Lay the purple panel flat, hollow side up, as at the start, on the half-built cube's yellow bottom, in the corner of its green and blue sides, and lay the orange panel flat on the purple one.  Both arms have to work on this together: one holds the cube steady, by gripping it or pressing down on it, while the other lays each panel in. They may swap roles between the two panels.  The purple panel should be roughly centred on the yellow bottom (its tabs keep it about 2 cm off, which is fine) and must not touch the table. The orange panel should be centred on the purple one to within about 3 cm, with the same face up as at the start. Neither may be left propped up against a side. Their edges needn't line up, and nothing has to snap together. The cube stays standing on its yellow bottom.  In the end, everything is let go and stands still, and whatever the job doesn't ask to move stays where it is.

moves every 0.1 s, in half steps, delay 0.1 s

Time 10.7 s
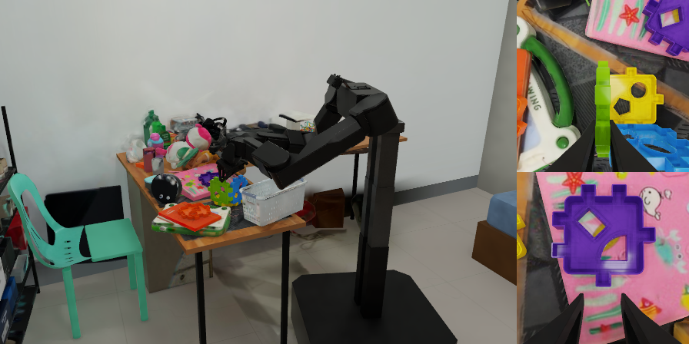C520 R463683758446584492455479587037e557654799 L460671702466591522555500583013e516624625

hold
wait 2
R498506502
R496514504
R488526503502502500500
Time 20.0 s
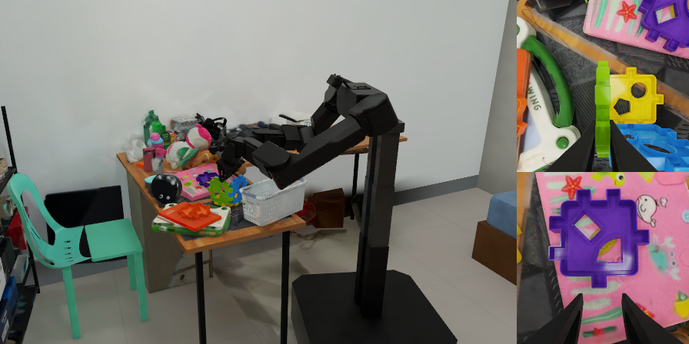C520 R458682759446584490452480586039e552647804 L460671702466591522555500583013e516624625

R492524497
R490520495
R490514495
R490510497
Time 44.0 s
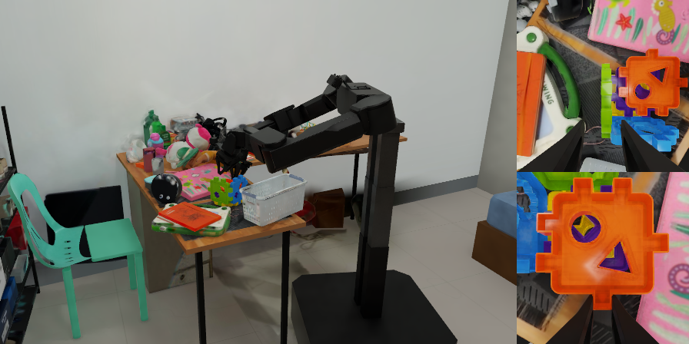C520 R471685737476590464417500556017e534622810 L461661701465591523555500584036e511607622

R494498495 L503514506
R494498497 L503514506
R494498499 L504512504
R496498500 L502506500
R496496498
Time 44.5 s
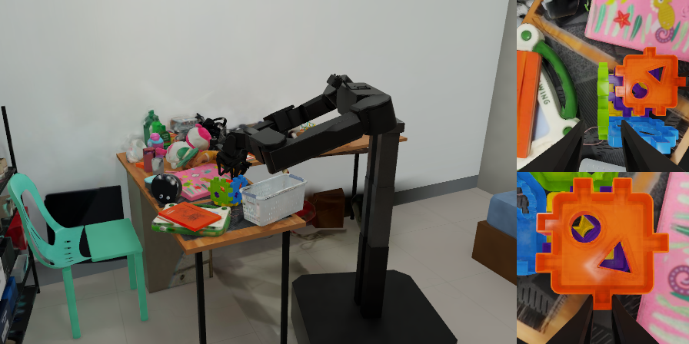C520 R471685737476590464417500556017e534622810 L461663701466591523555500583036e511608623

R498496498
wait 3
L500508500
L500516502
L498534502
L496544504498498500500
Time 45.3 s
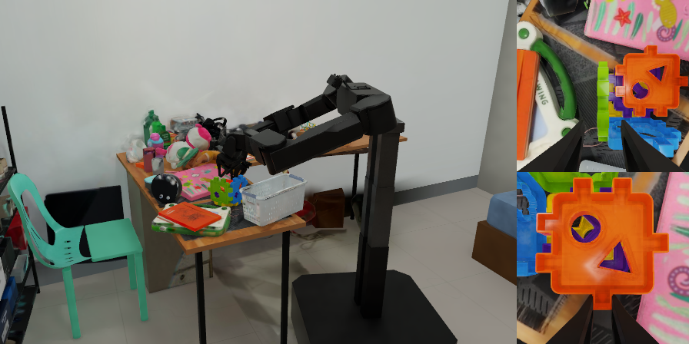C520 R471685737476590464417500556017e534622809 L461666702466591524555499583036e512609623

L498532502
L498518502
L494510501
L494508501
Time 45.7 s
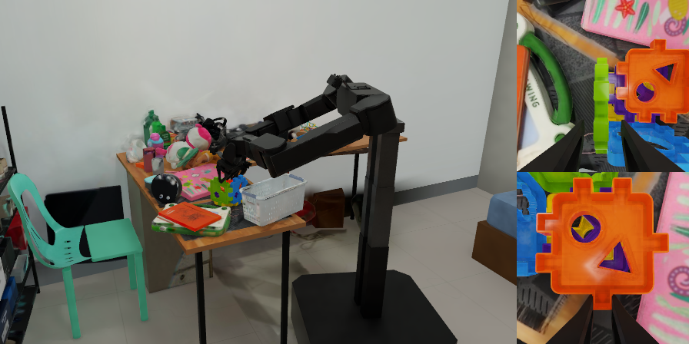C520 R471685737476590464417500556017e534622809 L461671702466592522554499584036e512612625

L500506502
L500500502500502500494
L498496502500502500494
L498496500500500500488
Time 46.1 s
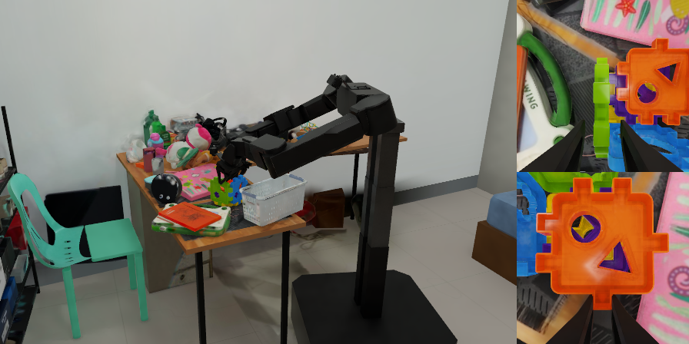C520 R471685737476590464417500556017e534622809 L461672702467592522555499584033e512612625

L498496500500500502488
L498496502500500502488
L500496502500500500489
L500496502500500500490
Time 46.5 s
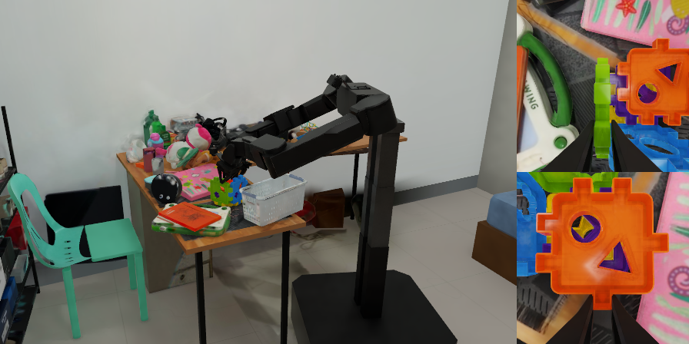C520 R471685737476590464417500556017e534622809 L461672702467592522555500584014e512612625

L498496502500500500492
L500496502500500500495
L500498502500500500495
R500504496 L500498502500500500504
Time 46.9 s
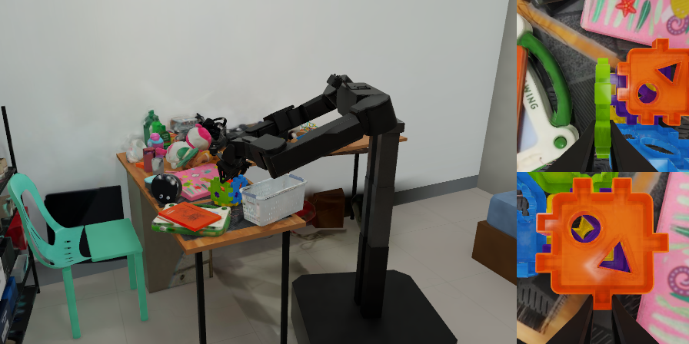C520 R471685737476590464417500556017e534622809 L461672702467592522555500584013e512612625

R503508492
R504514484
R506518482
R510520485
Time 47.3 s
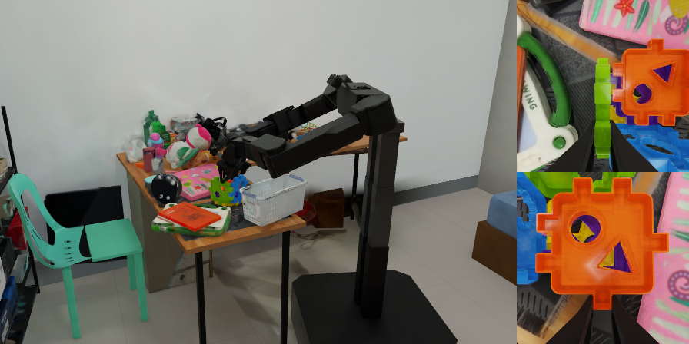C520 R470685735475590464417499556017e533623809 L461672702467592522555499584013e512612625

R509522491
R509520495
R509524495
R509526495
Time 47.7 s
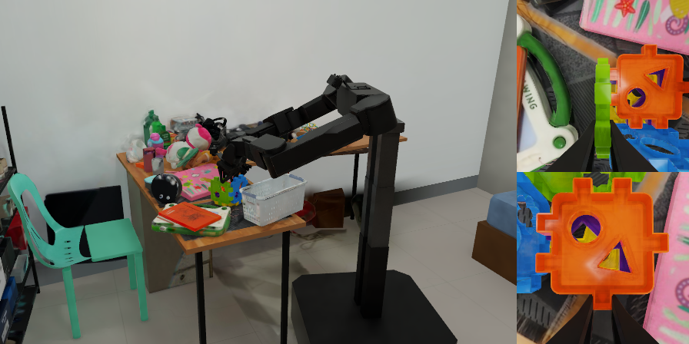C520 R471687733474589463417499556017e533624807 L461672702467592522555500584013e512612625

R509524495
R508518497
R508514499
R508514499
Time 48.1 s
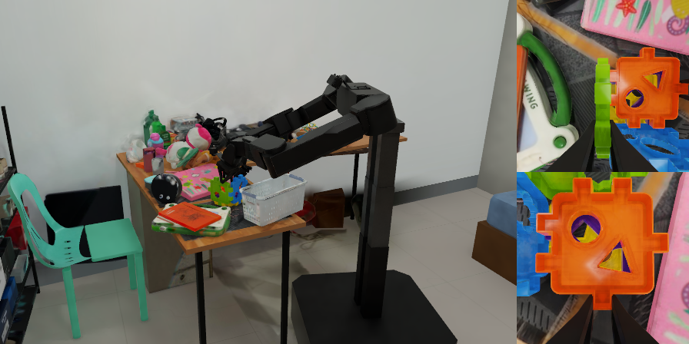C520 R471688732475590463417499556017e533625807 L461672702467592522554500584013e512612625

R508514499
R506512501
R502506502
hold
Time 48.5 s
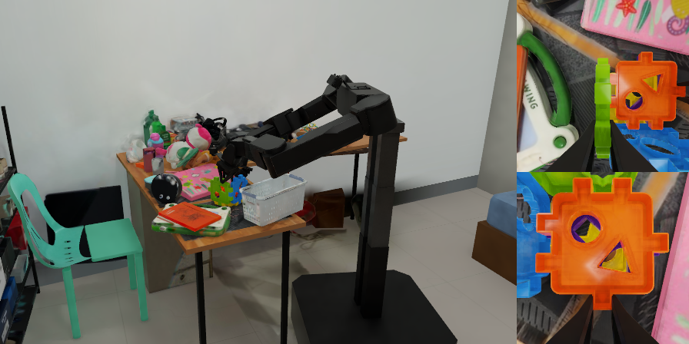C520 R472690732476590463417500555017e533625807 L461672702467592522554500584013e512612625

hold
hold
R500500502498500500519
R500500502498500500519
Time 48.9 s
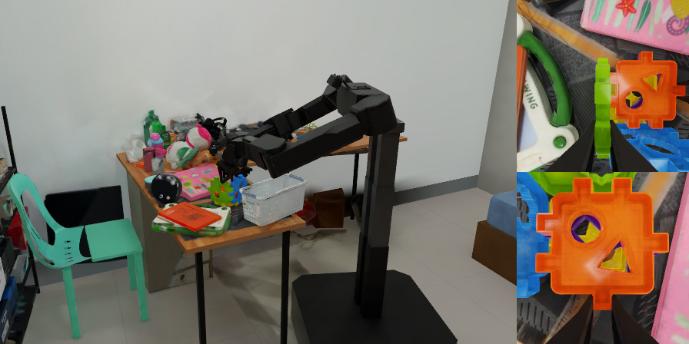C520 R472690732475590463417500556019e533625807 L461672702467592522554500584013e512612625

R500500502500500500513
hold
hold
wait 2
R503492506 L500500498500500500525
